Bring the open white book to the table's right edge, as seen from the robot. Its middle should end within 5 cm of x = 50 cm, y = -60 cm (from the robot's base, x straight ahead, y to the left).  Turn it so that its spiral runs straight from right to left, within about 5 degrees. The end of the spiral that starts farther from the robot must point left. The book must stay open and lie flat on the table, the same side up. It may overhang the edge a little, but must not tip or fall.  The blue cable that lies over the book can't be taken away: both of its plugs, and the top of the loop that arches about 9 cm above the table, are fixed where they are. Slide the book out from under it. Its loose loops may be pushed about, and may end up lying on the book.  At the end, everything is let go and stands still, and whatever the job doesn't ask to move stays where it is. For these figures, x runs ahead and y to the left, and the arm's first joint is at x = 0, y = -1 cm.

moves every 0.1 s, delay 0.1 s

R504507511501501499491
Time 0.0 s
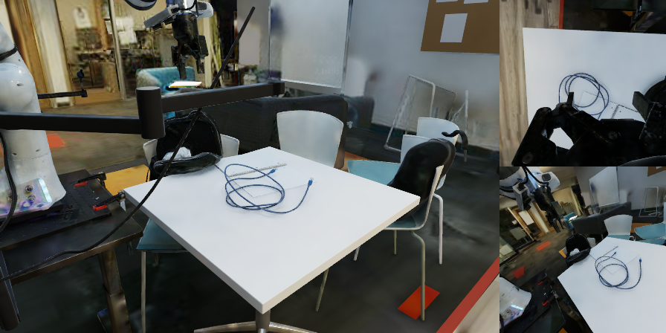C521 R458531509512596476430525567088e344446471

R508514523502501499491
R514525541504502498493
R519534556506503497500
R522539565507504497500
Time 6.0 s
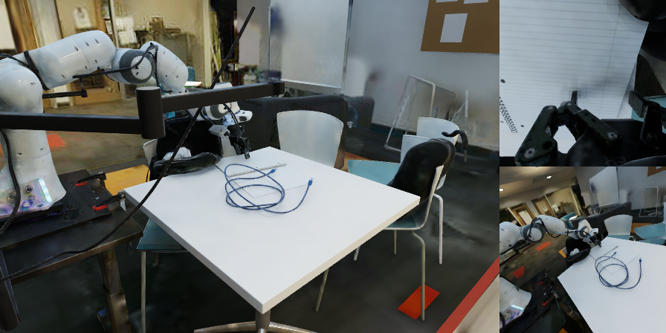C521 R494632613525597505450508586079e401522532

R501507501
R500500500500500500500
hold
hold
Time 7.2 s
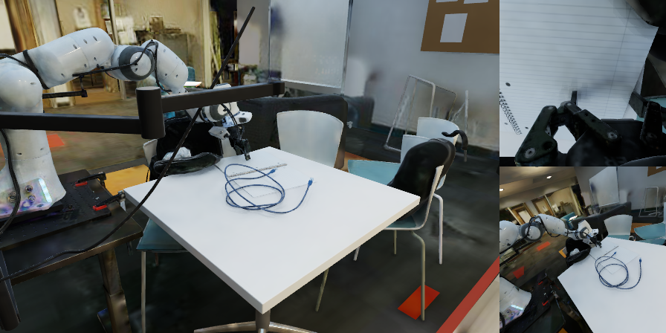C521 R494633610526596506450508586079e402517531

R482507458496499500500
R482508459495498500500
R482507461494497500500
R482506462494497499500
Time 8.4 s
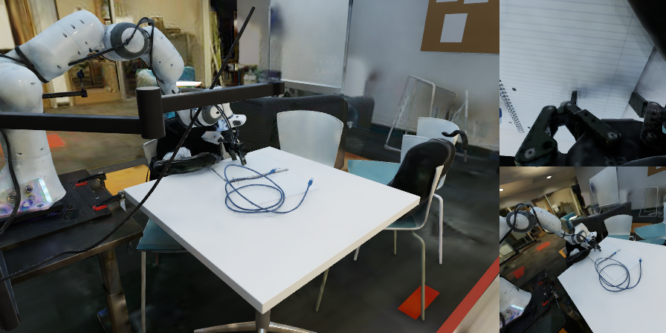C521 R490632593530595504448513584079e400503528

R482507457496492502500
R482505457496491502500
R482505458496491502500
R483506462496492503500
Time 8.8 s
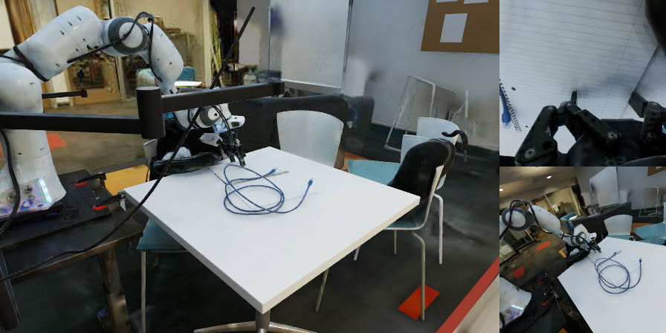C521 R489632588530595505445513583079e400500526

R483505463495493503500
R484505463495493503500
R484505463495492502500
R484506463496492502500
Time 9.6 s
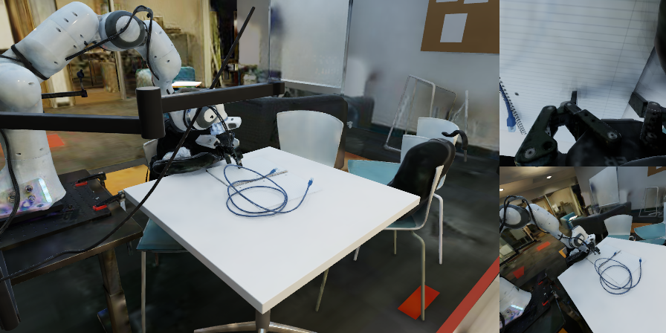C521 R485632583530595506441513580079e400496524

R490507470496495502500
R491507471496495502500
R500500500500500500500
hold
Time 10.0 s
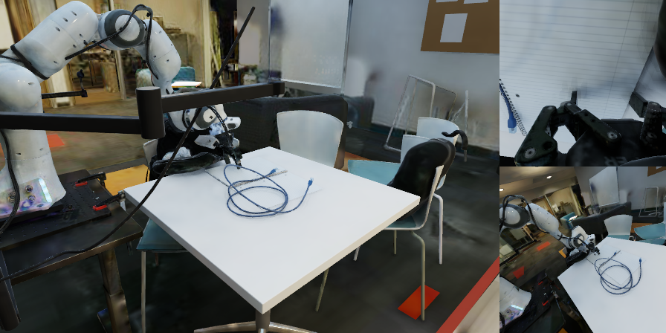C521 R485632583530595506441513579079e400495524

hold
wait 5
R501493499
R501486499
R511482503502500499500
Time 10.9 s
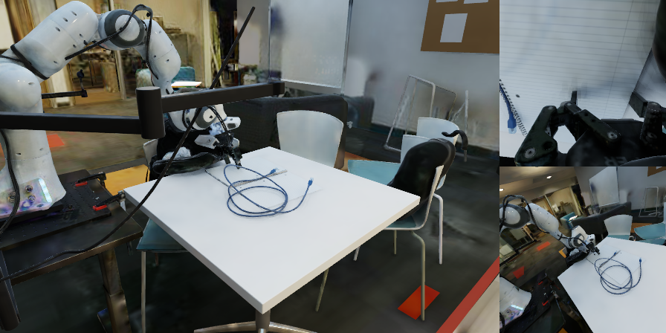C521 R485632583530595506441513580079e400495524

R521478507504500498500
R538477513507500496500
R552478517509500495500
R561485521511499495500
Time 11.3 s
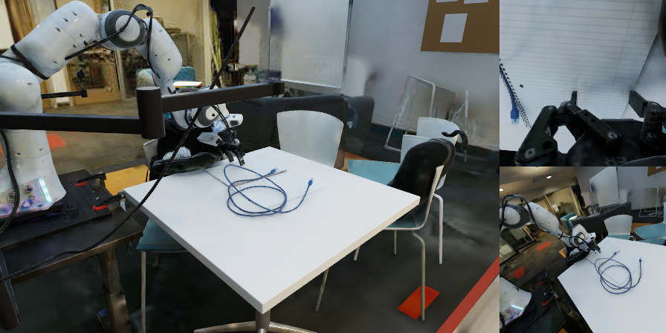C521 R491628585532594509442512581079e402496522

R559496526512498495500
R557506531512498496500
R557510535512498496500
R554512535512497496500
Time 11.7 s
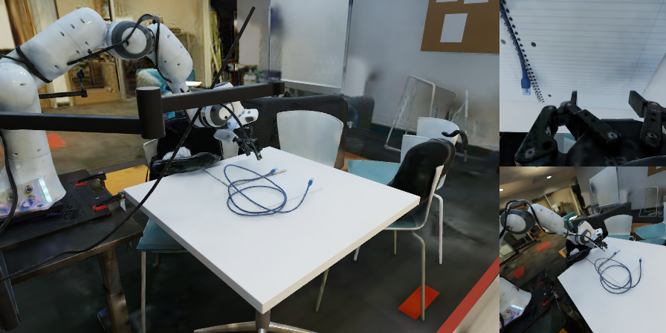C521 R511624589538591518444507583079e409506518

R551512534512497495500
R543513530509498496500
R537513526507498497500
R526512522505498498500
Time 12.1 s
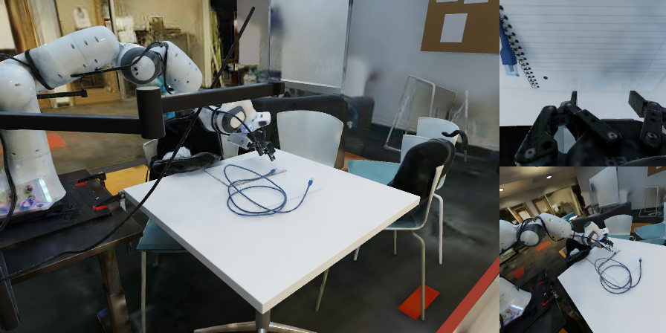C521 R522627594541588524444503583079e413520516

R519510520504497499500
R511507516503497499500
R507504513503497499500
R503501510503498499500
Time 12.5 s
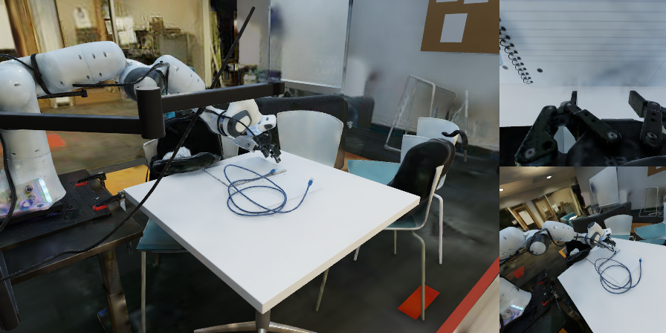C521 R528630597542587526444502583079e413531517

R500500509503498500500
R499500509502497500500
R498499509502497500500
R498500507
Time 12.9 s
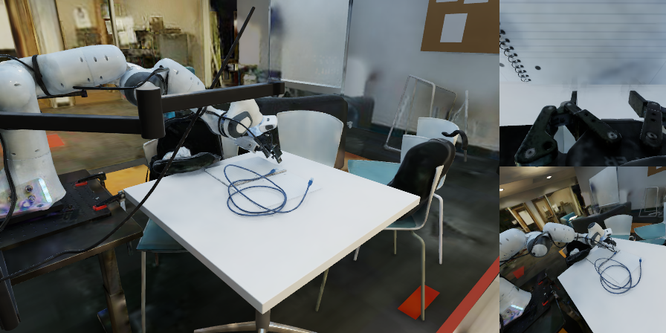C521 R529630598542587527444501583079e413534517

R498501504
R499501501
hold
hold
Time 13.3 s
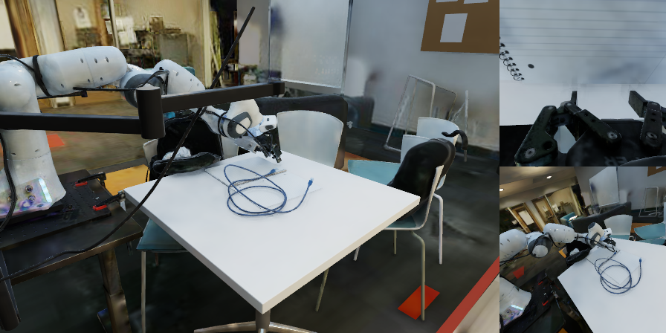C521 R528630600541586529442501582079e413535517

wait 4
R500501501
R500505501
R501508501
R502510502
R502511502
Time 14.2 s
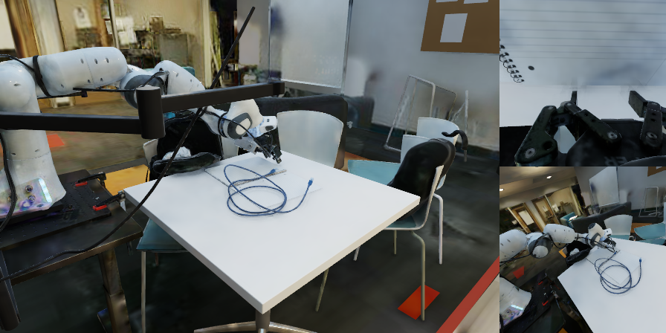C521 R528631599541586529442500582079e413537517

R503511502
R500513501
R498514500
R495516499
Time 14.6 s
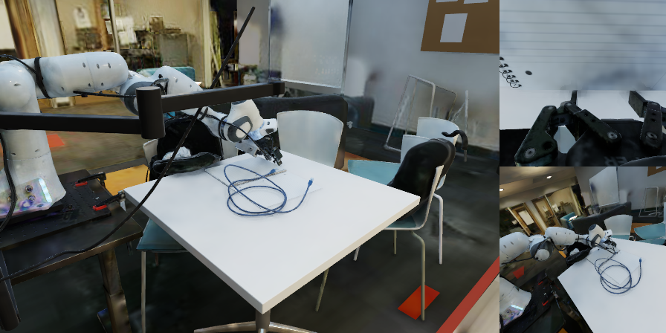C521 R529633600542586529442500582079e412541517

R492519497
R481523491497499504500
R470526484495497506500
R458527478493496509500
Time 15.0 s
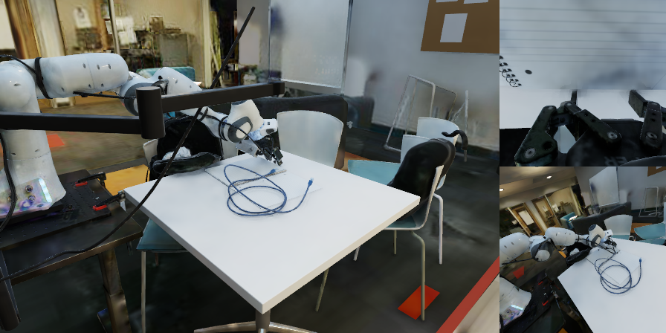C521 R530633600543585530442500582079e412540517

R447527471491494512500
R439526466489493514500
R434527462488491515500
R443528464488492513500
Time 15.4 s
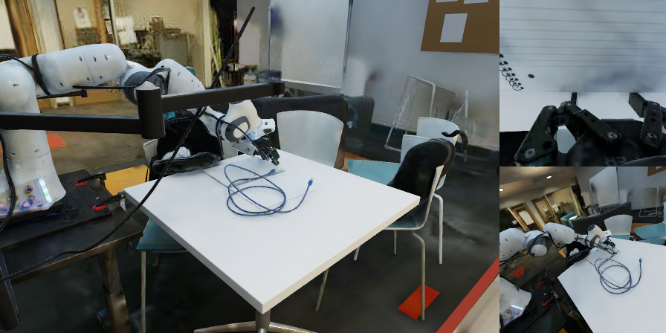C521 R523633598538587530439499579079e414531515

R449529465487492513500
R455531468486492514500
R459532469486492514500
R460531470485493515500
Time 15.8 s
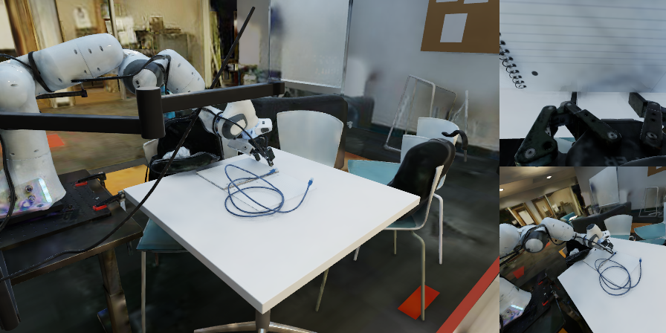C521 R518633595531591527434500575079e415524514

R461530470485493515500
R461529470485493515500
R463529470485493515500
R464527470485493514500
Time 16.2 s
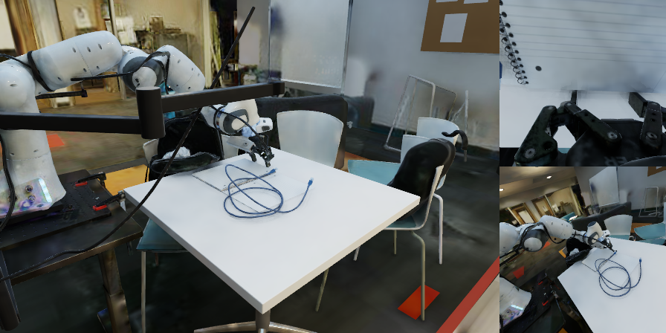C521 R514634593523595522430500571079e415522514

R464526469485493514500
R465527469485494513500
R464527467485494513500
R463526466485494512500
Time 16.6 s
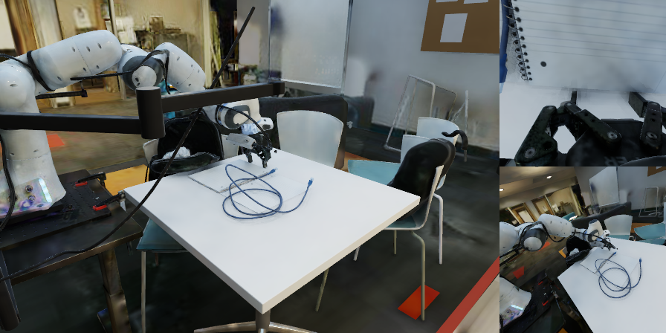C521 R509634590514598516425500566079e415521514

R462526465485494512500
R462526464485494512500
R461526464486494510500
R458526460486493510500
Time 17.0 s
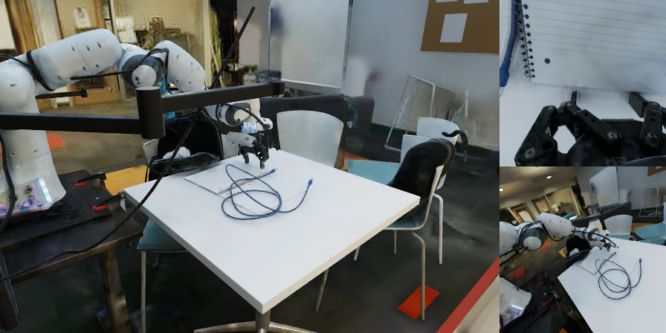C521 R505634588507599510421500561079e414520514

R458526460488494508500
R457524458489494507500
R455524454490494506500e500468490
R451524450490493506500e499463487
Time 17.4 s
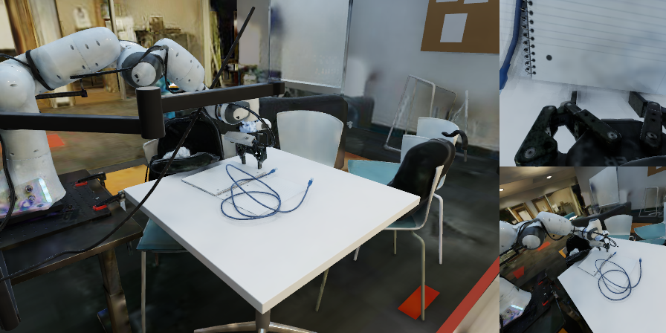C521 R503634587505600508418500557079e414517514

R451525449491493506500
R453526450491492505500
R457527453492492505500
R457526454493493504500
